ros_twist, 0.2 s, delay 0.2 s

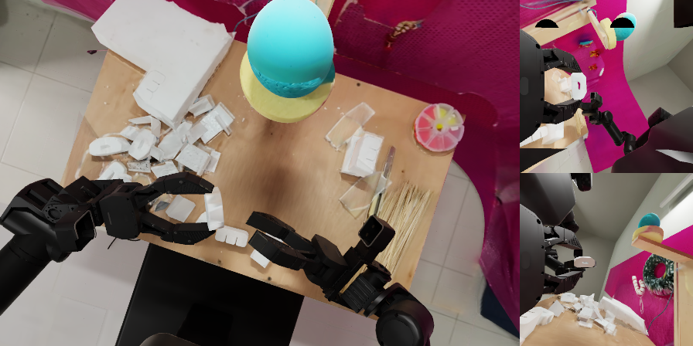R 235 -32 199, 15 94 30, 33 24 -91, 59. L 244 46 209, 34 -94 4, -85 -33 -41, 67. Camera 309 -18 749, 3 2 -100, 32 -95 0

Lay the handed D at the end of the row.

right_twist: {linear: {x: 0.005, y: 0.006, z: 0.012}, angular: {x: 0.13, y: 0.10, z: -0.01}}
right_gripper: {position: 0.059}
left_twist: {linear: {x: 0.002, y: -0.022, z: 0.016}, angular: {x: -0.10, y: -0.07, z: -0.03}}
left_gripper: {position: 0.056}
